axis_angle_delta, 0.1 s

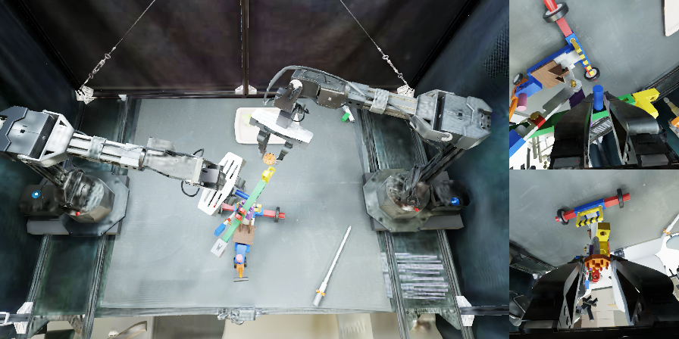R 42 -60 246, -38 23 -90, -49 -87 -2, 29. L -32 13 191, 14 -36 -92, 82 -49 31, 12. Camera -319 -5 974, 41 -2 -91, -2 -100 2

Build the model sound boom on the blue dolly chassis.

right position: -0.2 -0.1 -0.4; rotation: -0.56 0.76 -0.33 0.8; gripper: 0.0
left position: 0.0 0.0 0.0; rotation: 0.51 -0.12 -0.85 0.1; gripper: 0.0
